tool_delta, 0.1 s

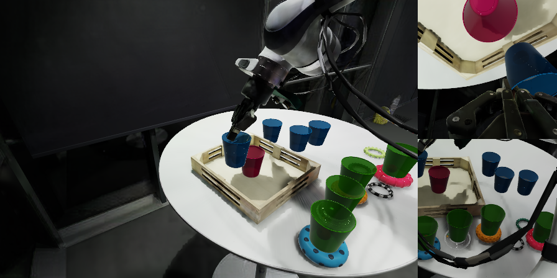R 56 286 530, -49 85 -19, 13 -15 -98, 6. Camera 448, -2 49 87, 100 4 0

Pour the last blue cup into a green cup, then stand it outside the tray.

R503504494501500504494
